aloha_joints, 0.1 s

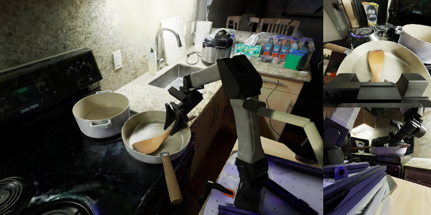R joints -33 116 81 -71 -61 -108, 349 -77 103, 38 80 -47, 91 -42 1, 42. Camera 65 471 629, 42 -72 -55, -86 -51 0
[-0.585, 2.021, 1.422, -1.239, -1.067, -1.886, 0.57]

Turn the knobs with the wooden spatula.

[-0.576, 2.034, 1.418, -1.232, -1.069, -1.874, 0.57]
